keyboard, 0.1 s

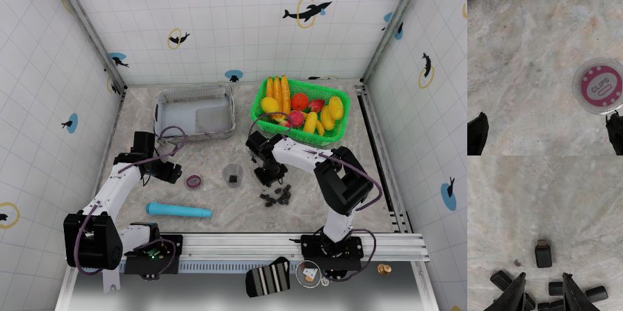R 84 929 405, 1 100 -1, 86 0 50, 28. L -286 873 436, 17 91 36, 91 0 -42, 92. Camera 971, -5 87 49, 100 5 0

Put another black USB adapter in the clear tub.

R> a1 f7 w1 q2 x1
